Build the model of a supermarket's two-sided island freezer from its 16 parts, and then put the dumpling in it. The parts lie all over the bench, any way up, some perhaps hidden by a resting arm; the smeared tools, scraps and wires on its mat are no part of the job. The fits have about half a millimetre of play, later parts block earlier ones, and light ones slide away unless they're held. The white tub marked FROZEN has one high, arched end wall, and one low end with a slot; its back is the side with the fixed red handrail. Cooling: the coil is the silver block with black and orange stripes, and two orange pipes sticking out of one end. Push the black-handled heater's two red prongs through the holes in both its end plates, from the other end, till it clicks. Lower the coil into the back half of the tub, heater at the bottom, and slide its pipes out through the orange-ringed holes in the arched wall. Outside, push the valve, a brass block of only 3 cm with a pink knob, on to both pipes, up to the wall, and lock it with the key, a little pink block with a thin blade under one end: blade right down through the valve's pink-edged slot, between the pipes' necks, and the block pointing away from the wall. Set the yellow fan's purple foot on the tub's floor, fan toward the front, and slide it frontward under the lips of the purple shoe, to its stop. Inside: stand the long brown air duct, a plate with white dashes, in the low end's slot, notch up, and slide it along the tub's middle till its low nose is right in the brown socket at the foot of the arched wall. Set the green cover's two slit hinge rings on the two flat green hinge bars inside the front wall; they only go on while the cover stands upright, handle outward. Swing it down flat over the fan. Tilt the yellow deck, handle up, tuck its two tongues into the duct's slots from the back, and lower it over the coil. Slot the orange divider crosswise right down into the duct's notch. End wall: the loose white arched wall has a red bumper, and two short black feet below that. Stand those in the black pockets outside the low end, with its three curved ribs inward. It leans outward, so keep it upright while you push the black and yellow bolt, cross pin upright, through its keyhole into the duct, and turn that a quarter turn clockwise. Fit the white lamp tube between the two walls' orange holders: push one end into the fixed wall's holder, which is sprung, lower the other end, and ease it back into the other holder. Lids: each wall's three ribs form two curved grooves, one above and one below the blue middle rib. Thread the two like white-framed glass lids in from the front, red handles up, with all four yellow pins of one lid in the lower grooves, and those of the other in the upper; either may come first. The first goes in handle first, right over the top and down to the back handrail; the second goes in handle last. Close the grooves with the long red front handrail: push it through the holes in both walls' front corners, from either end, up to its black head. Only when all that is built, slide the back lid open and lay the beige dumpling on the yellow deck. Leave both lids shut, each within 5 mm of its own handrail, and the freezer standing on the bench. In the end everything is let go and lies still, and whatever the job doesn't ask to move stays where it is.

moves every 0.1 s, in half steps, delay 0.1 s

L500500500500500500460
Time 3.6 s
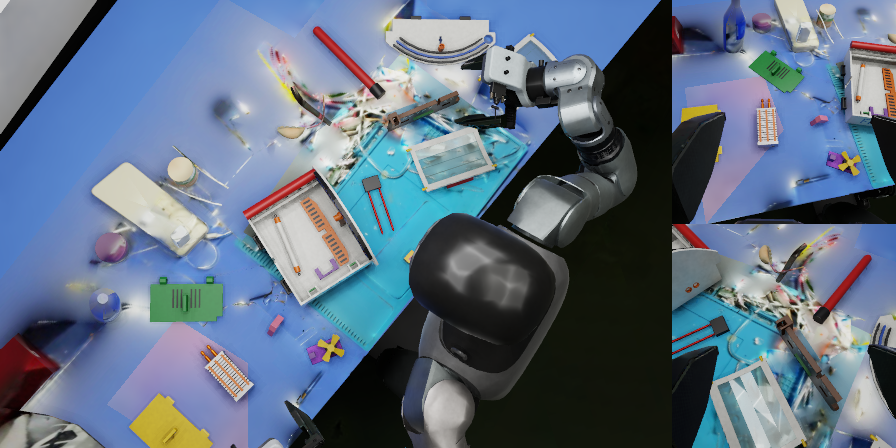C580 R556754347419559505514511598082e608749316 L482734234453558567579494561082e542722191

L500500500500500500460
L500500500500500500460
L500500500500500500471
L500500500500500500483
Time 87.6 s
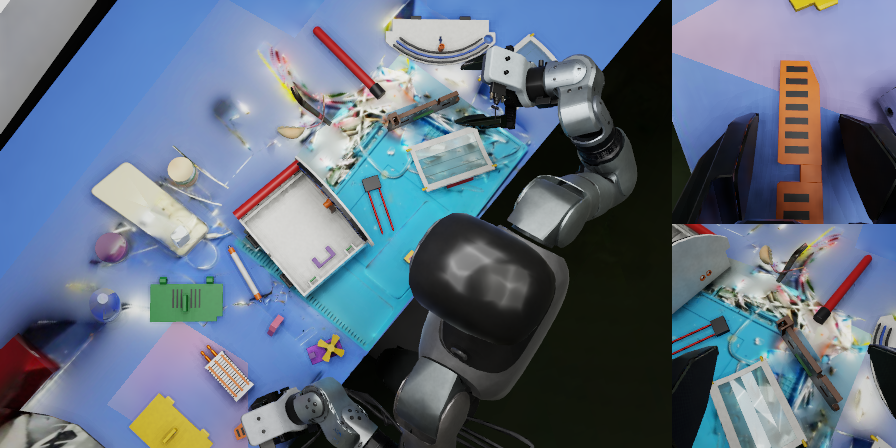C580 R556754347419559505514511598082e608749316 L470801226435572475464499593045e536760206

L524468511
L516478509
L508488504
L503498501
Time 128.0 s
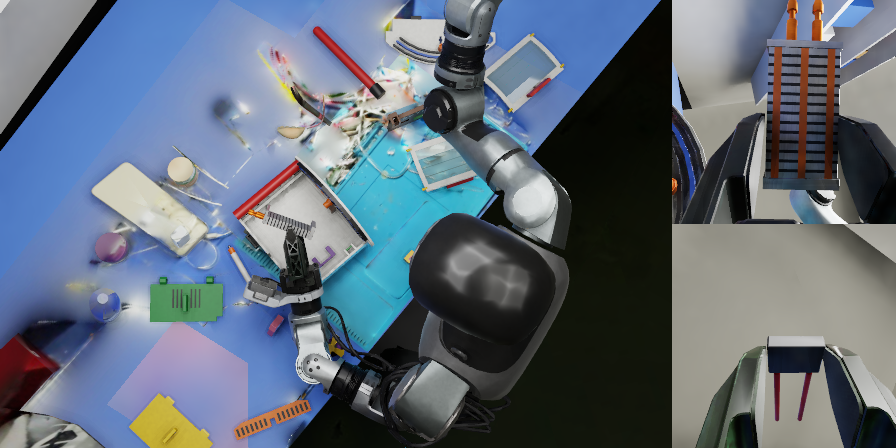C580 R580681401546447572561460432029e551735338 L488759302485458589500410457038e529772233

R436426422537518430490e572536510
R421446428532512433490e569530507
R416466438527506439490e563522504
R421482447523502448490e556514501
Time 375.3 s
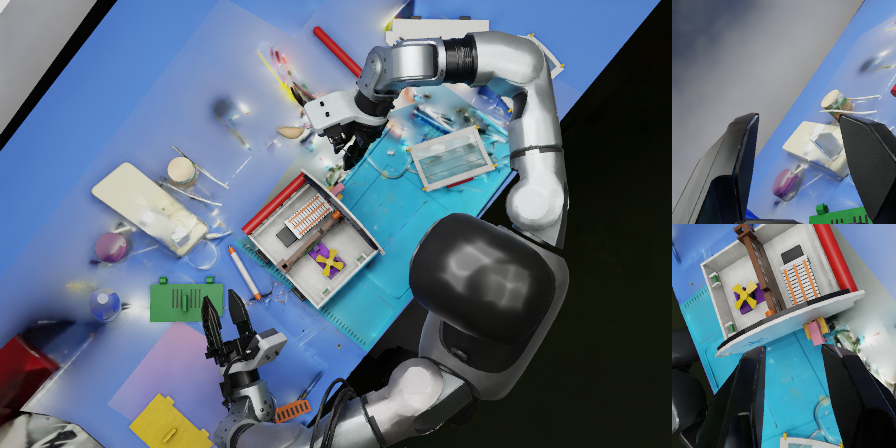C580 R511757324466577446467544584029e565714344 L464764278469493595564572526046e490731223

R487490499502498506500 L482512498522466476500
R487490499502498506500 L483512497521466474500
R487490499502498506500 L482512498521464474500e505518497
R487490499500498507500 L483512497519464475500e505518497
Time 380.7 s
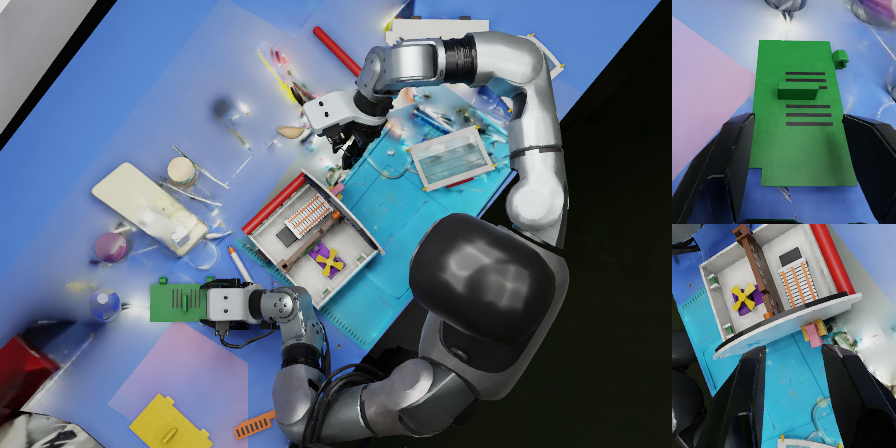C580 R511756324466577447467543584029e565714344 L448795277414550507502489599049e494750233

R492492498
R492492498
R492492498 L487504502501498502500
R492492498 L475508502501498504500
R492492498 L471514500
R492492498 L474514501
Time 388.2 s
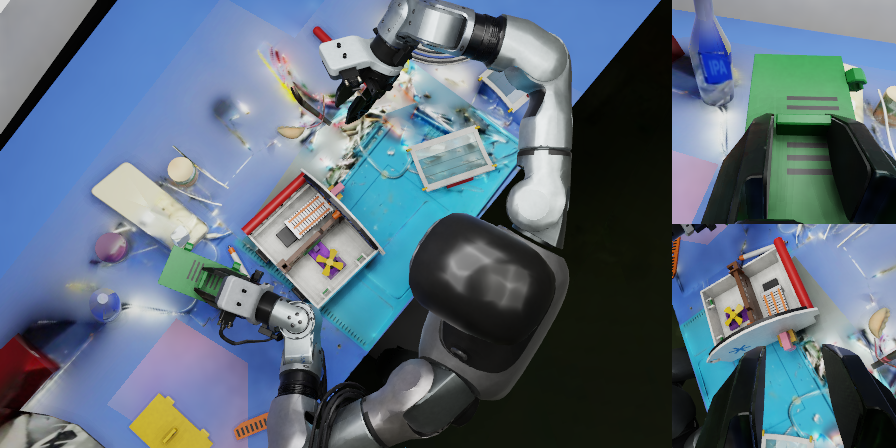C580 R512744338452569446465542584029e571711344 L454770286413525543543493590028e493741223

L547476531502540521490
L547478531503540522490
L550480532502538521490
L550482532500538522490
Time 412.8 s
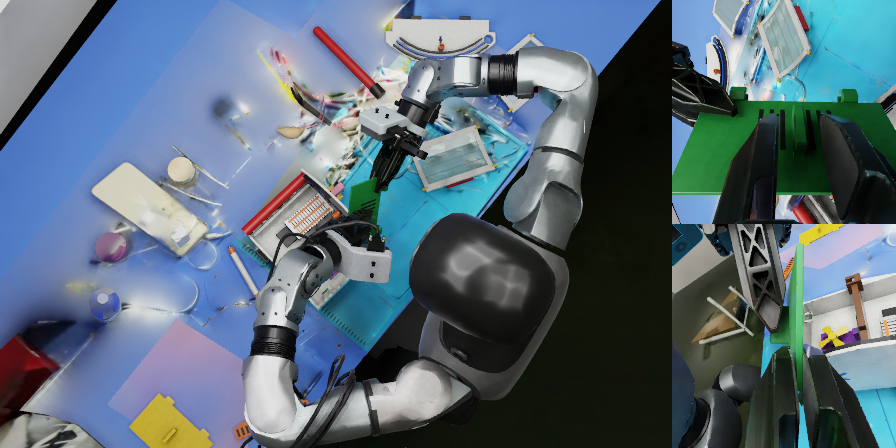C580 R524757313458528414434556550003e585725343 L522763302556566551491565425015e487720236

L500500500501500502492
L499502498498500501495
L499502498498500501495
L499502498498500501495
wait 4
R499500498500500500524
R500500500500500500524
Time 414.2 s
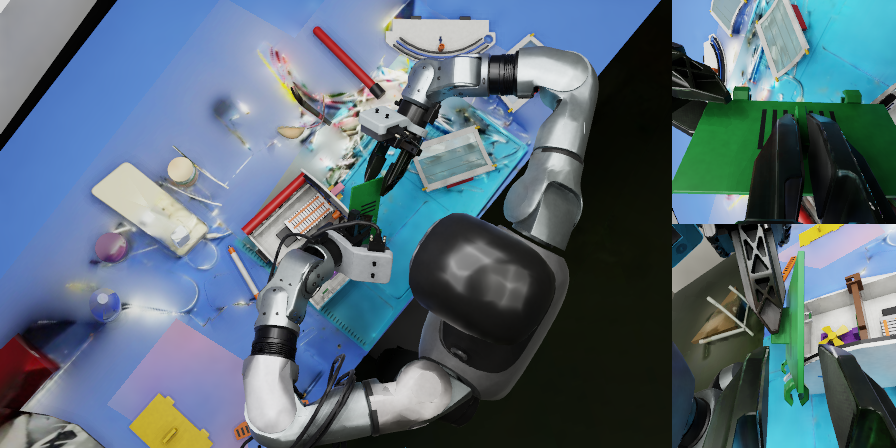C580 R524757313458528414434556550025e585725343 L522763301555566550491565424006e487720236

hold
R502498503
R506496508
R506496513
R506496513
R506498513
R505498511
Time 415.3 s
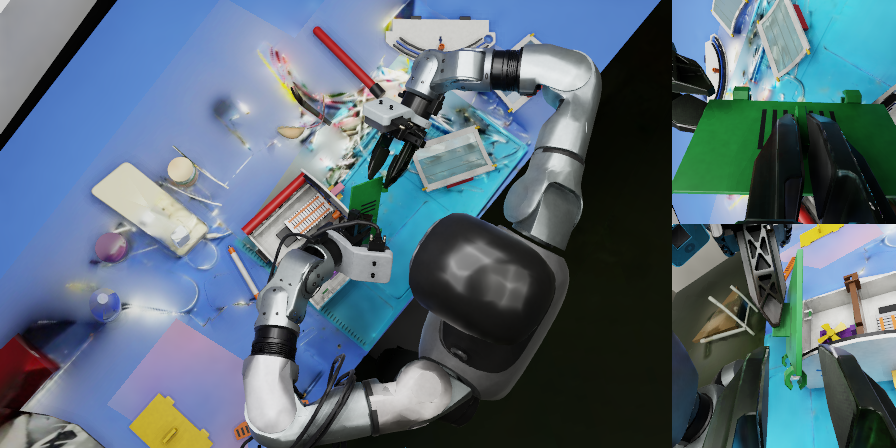C580 R525756316458527413434556550025e585723343 L522763301555566550491565424006e487720236

R504498509
R505498511
R505498511
R507498510
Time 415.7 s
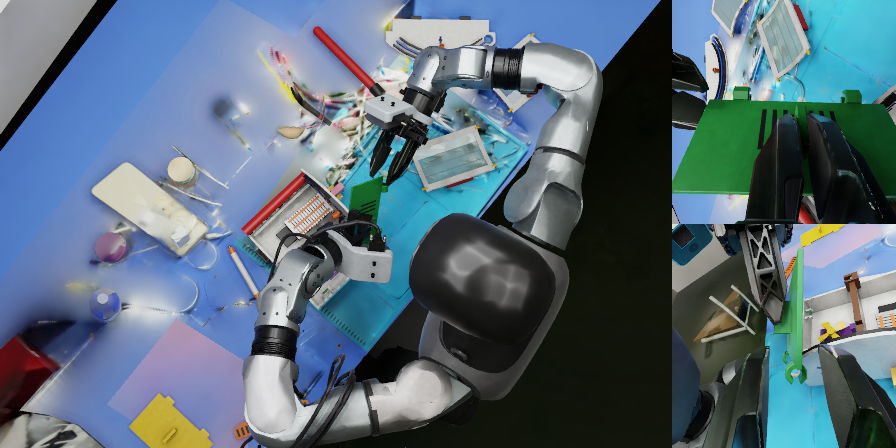C580 R526755317459527413433556549025e585723343 L522763301555566550491565424006e487720236

R507498510
R507498510
R503500508
R502500506
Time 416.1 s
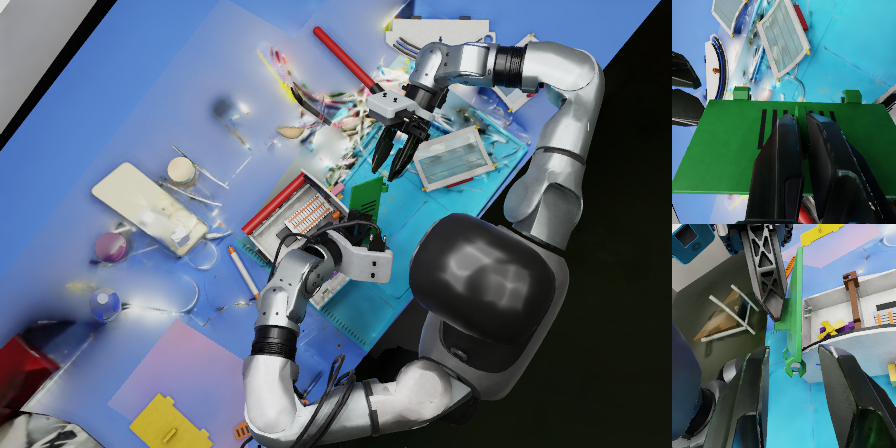C580 R527755318459527413433556549025e586722343 L522763302555566550491565424006e487720236

R502500503
hold
hold
R502502503 L497494495497504514495
R502502503 L492490488492510527495
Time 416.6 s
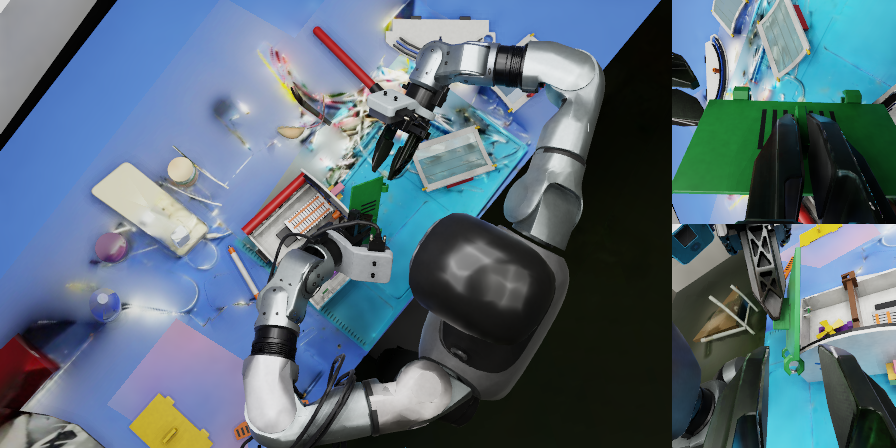C580 R527755319458527413434556550025e586722343 L522763301555567550490565425006e487719236

L487496480486512536495
L482504473484510537495
L479512466485510539495
L473520460485510539495
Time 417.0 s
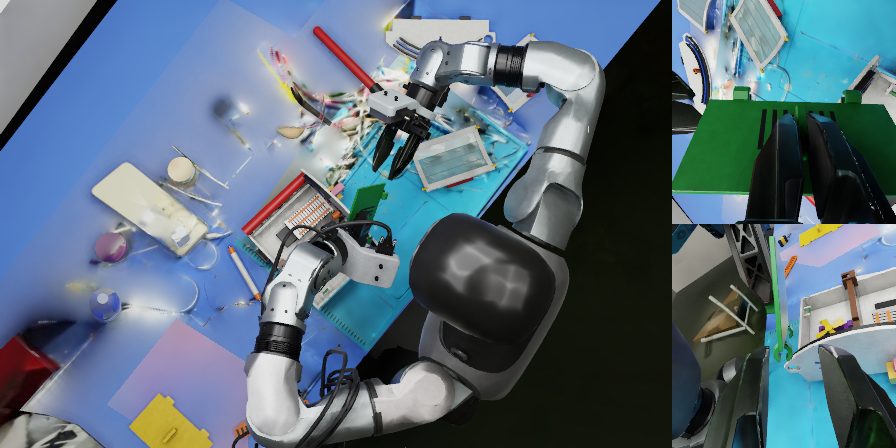C580 R527755319458527413434556550025e586722343 L520761298544579542471557423006e487714236

L473530456485510539495
L471534452483510540495
L471540452483510540495
L469542453483510540495
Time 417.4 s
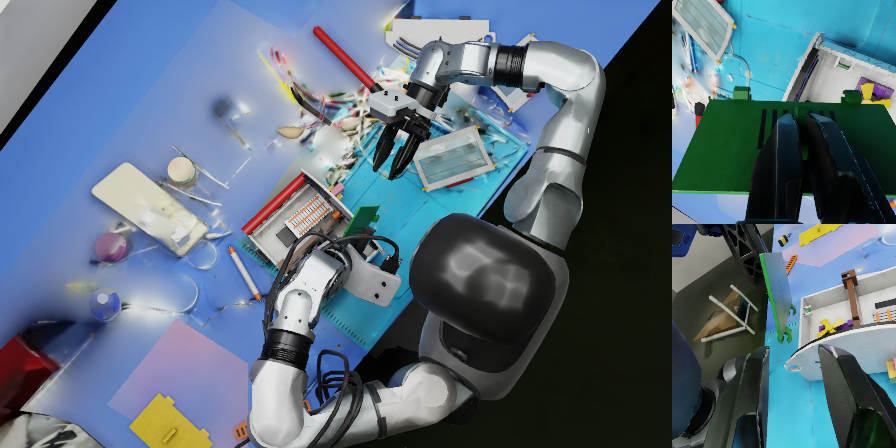C580 R527755319458527413434556550025e586722343 L515765291527591533453542423006e488712234

L471544457485510539495
L475540462486508536495
L481532472489504527495
L486528478492504524495
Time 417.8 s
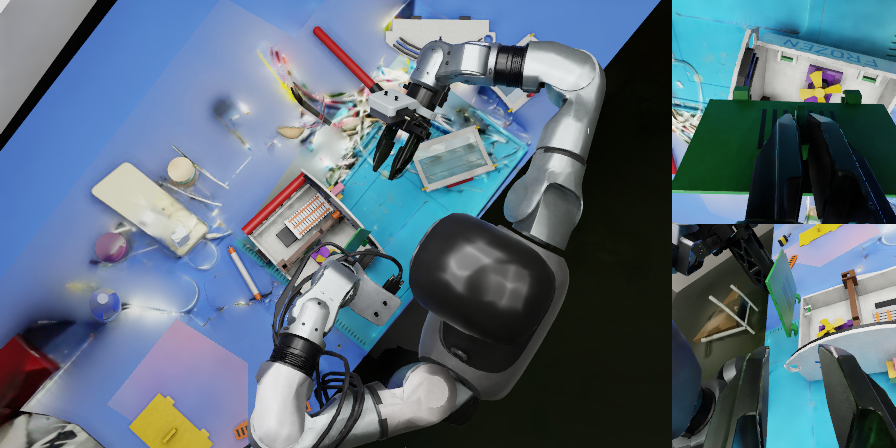C580 R527755319458528413434556550025e586722343 L511771284509597524440524424006e489711233

L488528482491506523495
L491526482491506523495
L492524484492502517495
L494522487492502517495
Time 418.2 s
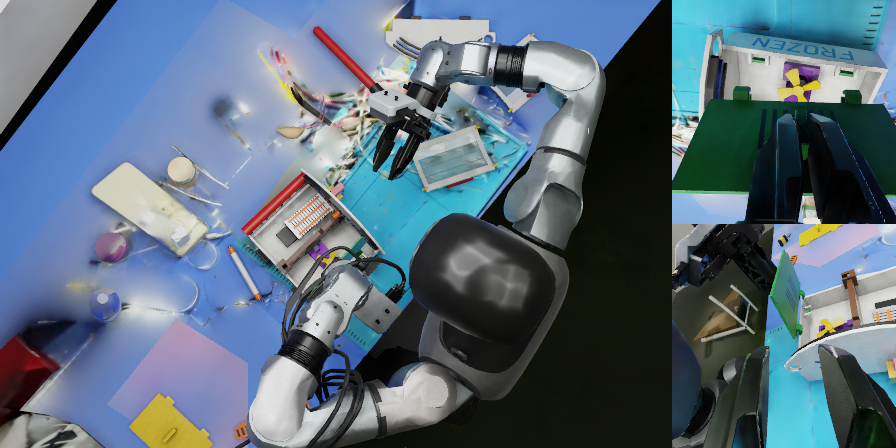C580 R527755319458528413434556550025e586722343 L509774281498598521434514426006e488712235

L496522491492502517495
L496522491492504520495
L498522489492504520495
L496516491494500513495e496520515
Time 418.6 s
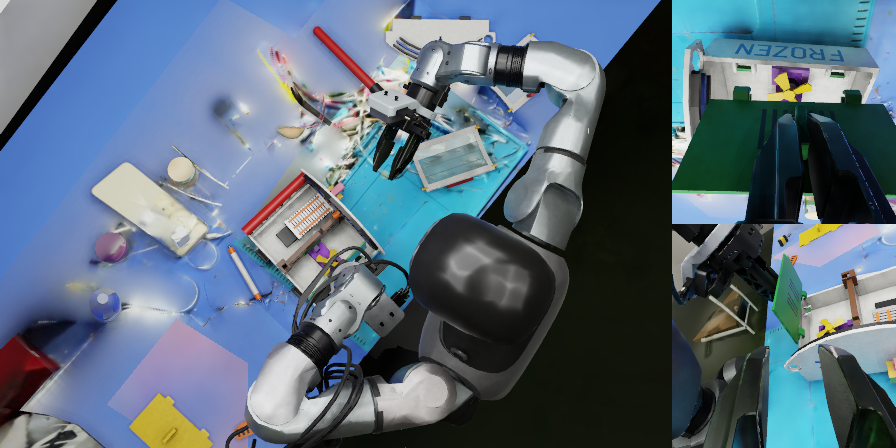C580 R527755319458528413434556550025e586722343 L509777280487598518430504429006e488713239

L496510493497498507495e496518505
L495504496
L494502499
L498504497
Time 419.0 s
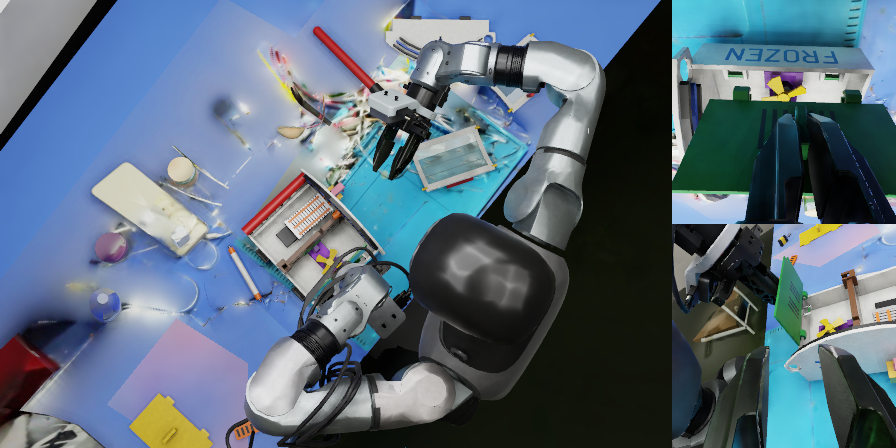C580 R527755319458528413434556550025e586722343 L509778280483597517429500430006e487715241

L498504497
L498504497
L498504497
L498504497
L498504497
L498504497
L499504498
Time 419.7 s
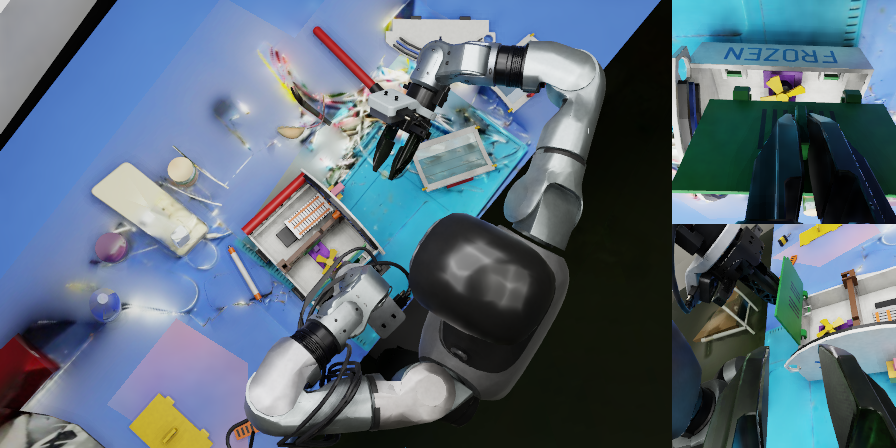C580 R527755319458528413434556550025e586722343 L508778279483597517429500429006e487715241

L501502497
hold
hold
hold
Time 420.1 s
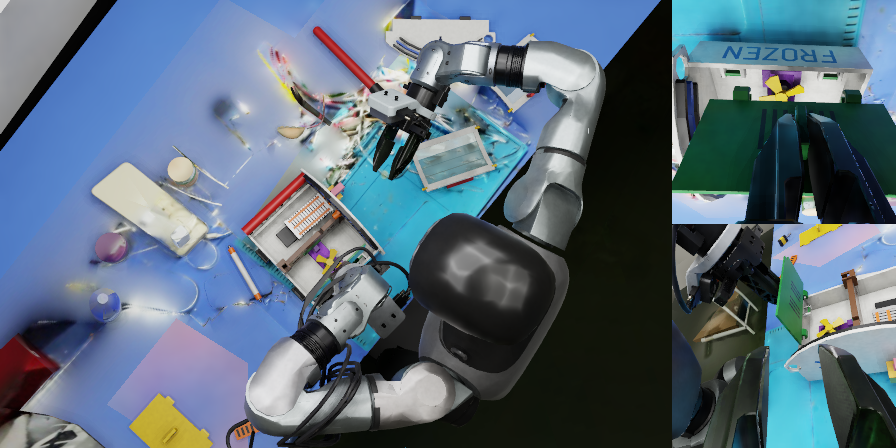C580 R527755319458528413434556550026e586722343 L508778279482597517430499429006e487715241

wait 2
L503506501
L505508504
L507510507503500501495
L506512508
L503508505
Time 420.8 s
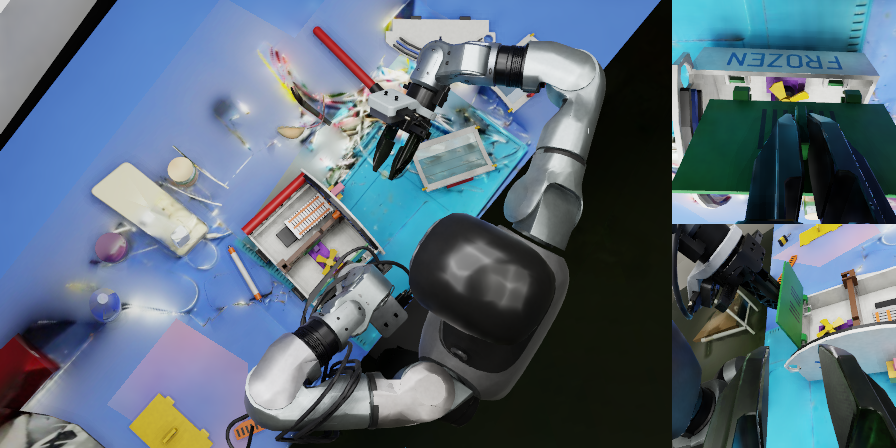C580 R527755319458528413434556550026e586722343 L510780280483597517430500429006e487716242

L503508505
L506508506
L505508504
hold
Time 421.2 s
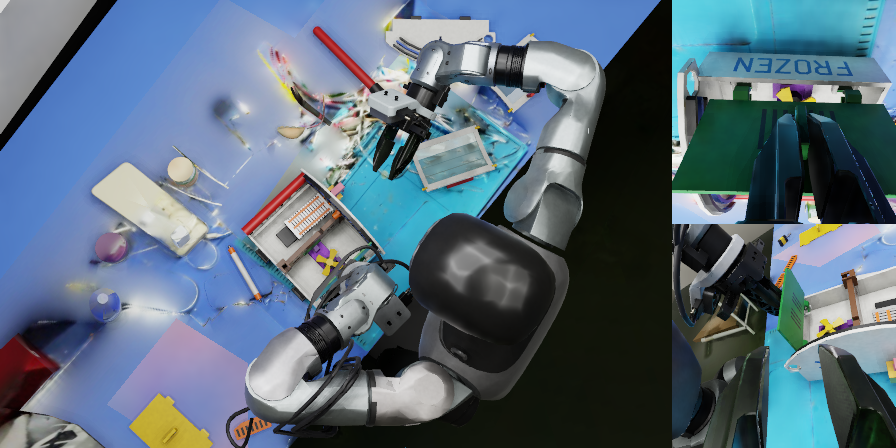C580 R527755319458528413434556550026e586722343 L511781281483597517430500429006e487718244

hold
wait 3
L499500503
hold
hold
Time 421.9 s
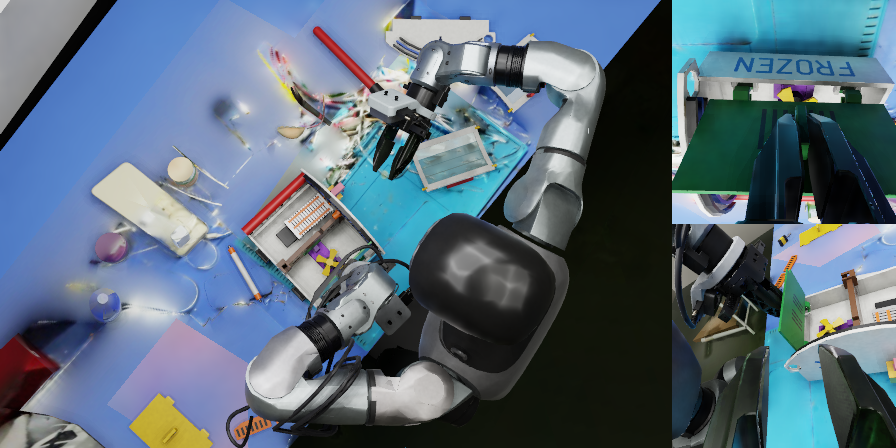C580 R527755319458528413434556550026e586722343 L511782281482597517430500429006e487719245

hold
hold
hold
L502498499
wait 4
L500502500
L498506501
L500510500
L498512501
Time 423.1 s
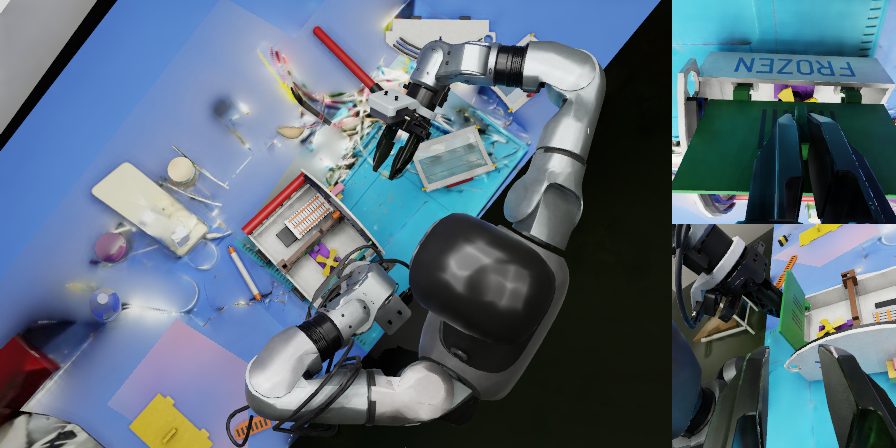C580 R527755319458528413434556550026e586722343 L511782281482597517430500429006e487719245

L498512501
L498512501
L500512500
L499512498
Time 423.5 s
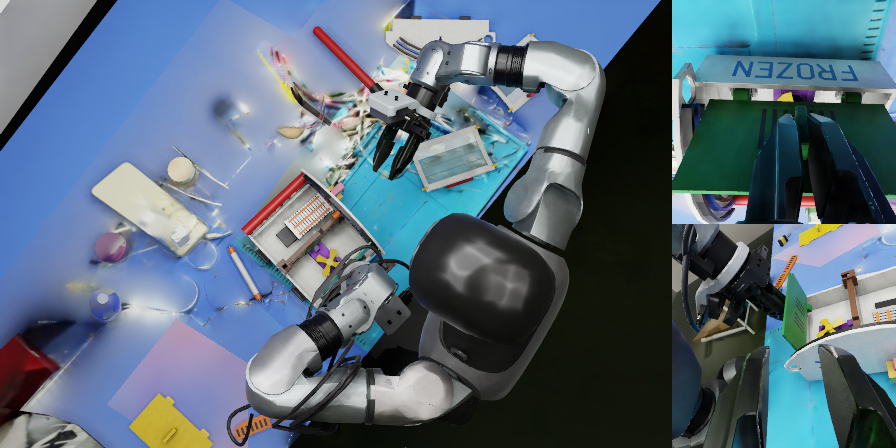C580 R527755319458528413434556550026e586722343 L511783281482597517430500429006e487720246

L499510498
L499506498
hold
hold
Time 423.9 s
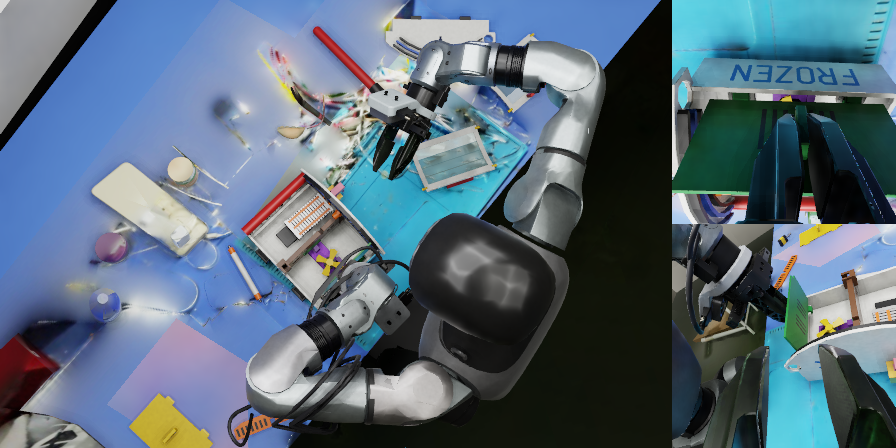C580 R527755319458528413434556550026e586722343 L511785281482597517430500429006e487721246

hold
L497502502491502494495
L496500505483502485495
L494498506476502478495
L494498506473500474495
L496500505473500474495
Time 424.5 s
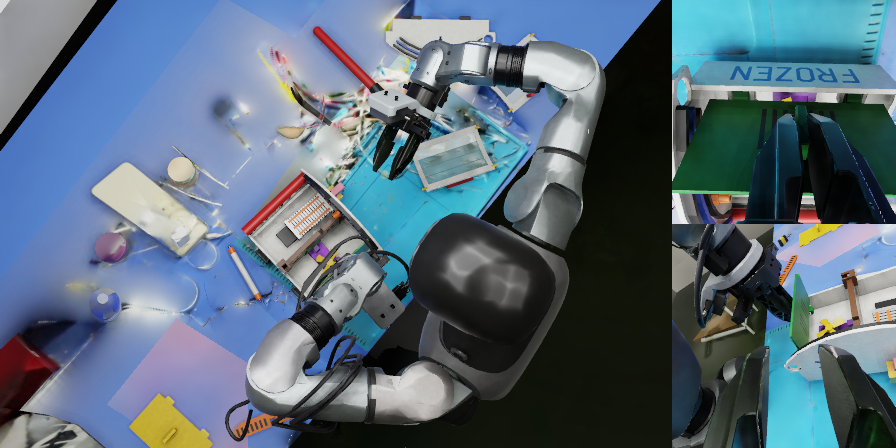C580 R527755319458528413434556550026e586722343 L510784282490599508429499430006e487718247

L496500505475498473495
L497500502483498482495
L498500501492498491495
hold
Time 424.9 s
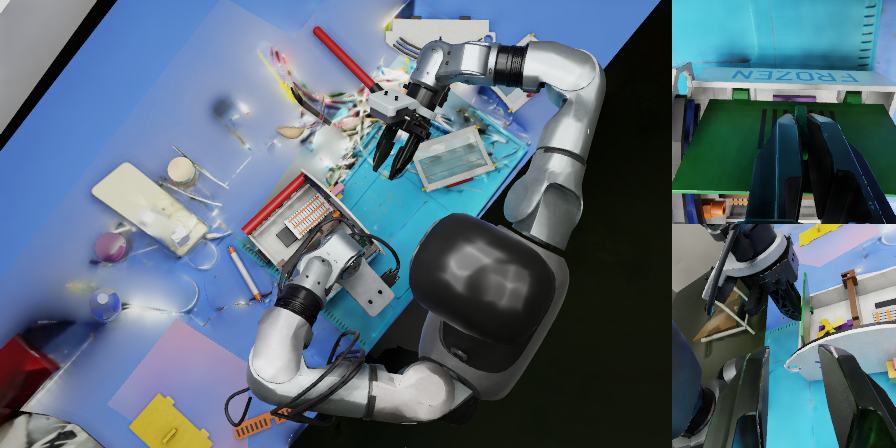C580 R527755319458528413434556550026e586722343 L509784283502600496429499430006e487718250

hold
hold
L500500500500500500509
hold
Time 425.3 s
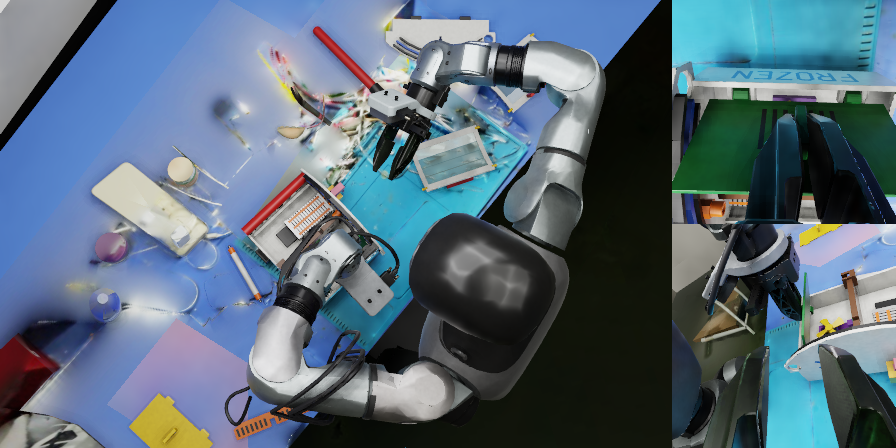C580 R527755319458528413434556550026e586722343 L509784283503600495429499430006e487718250

hold
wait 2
L494500506
L487500513
L482502519
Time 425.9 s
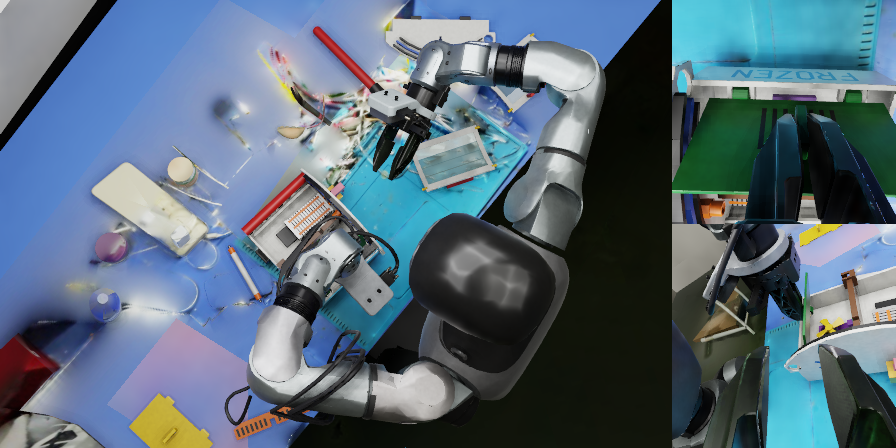C580 R527755319458528413434556550026e586722343 L509784283503600495429498430006e488718250

L482504519
L482508519
L483510518
L489506512
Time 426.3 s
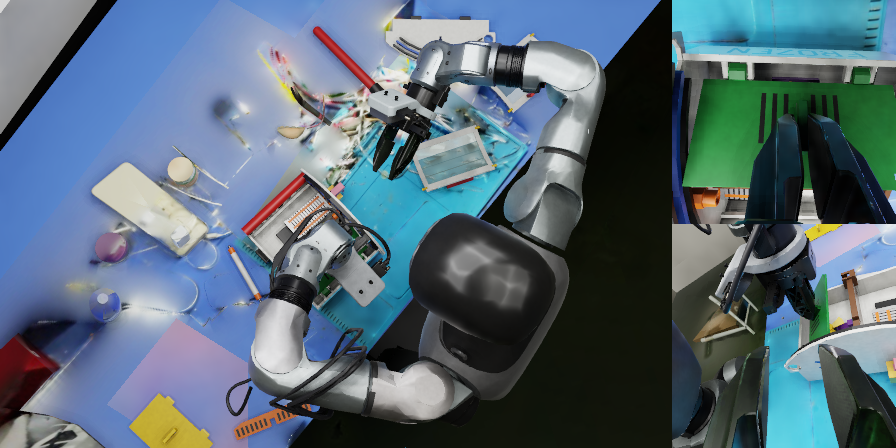C580 R527755319458528413434556550026e586722343 L506785286503600495429498429006e488719252

L489508509
L491508508
L491510511
L492510510
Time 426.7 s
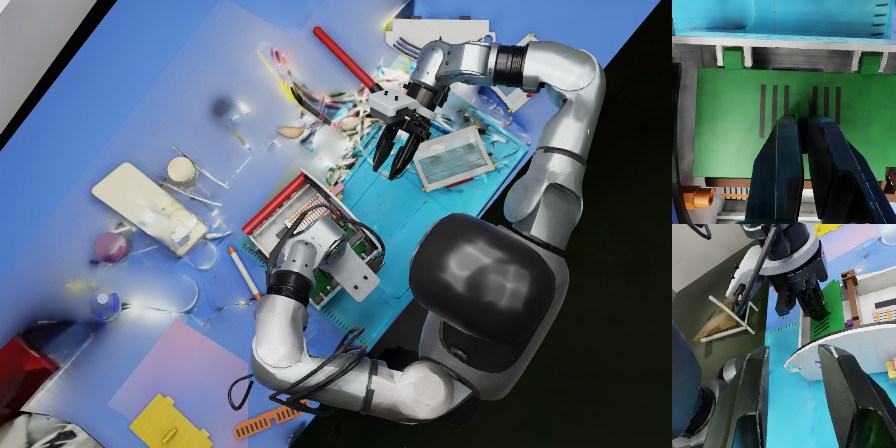C580 R527755319458528413434556550026e586722343 L504787288503600495430499429006e488720254

L494512509
L493512507
L494508506
L498502504
